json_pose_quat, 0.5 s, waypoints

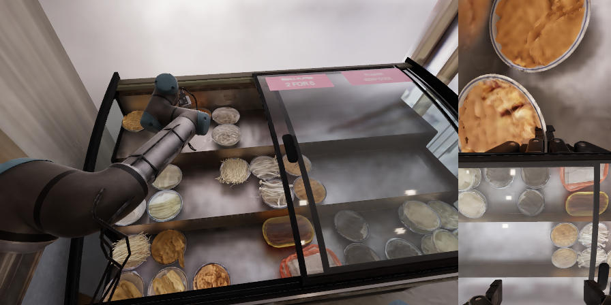R 373 -471 616, 47 -1 -88, 1 100 -1, 87. L 945 228 265, 42 15 -90, -84 -31 -44, 5. Camera 135 52 923, 67 -8 -74, -12 -99 0
{"right": {"position": [0.373, -0.471, 0.616], "rotation": [0.243, 0.005, 0.970, -0.005], "gripper": 0.087}, "left": {"position": [0.945, 0.228, 0.265], "rotation": [0.187, -0.798, 0.558, -0.130], "gripper": 0.005}}

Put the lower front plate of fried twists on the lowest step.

{"right": {"gripper": 0.088}, "left": {"position": [0.805, 0.202, 0.266], "rotation": [0.145, -0.612, 0.757, -0.177], "gripper": 0.000}}
